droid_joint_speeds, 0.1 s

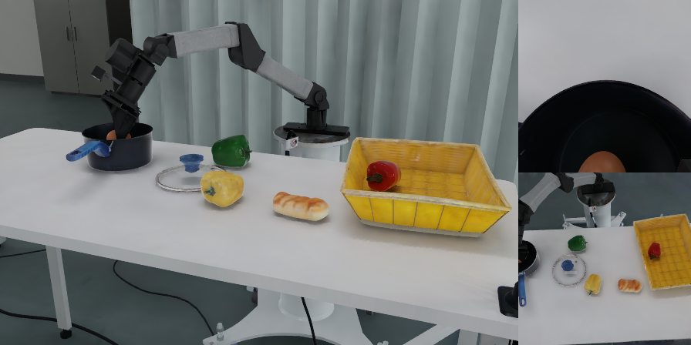R joints -44 149 144 -46 -2 19, 455 -413 63, 46 -41 -79, -83 -52 -22, 41. Camera 1599 301 441, -90 -27 -34, -29 96 0

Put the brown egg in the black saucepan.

[0.00, 0.15, 0.22, -0.10, -0.01, -0.01, 0.53]
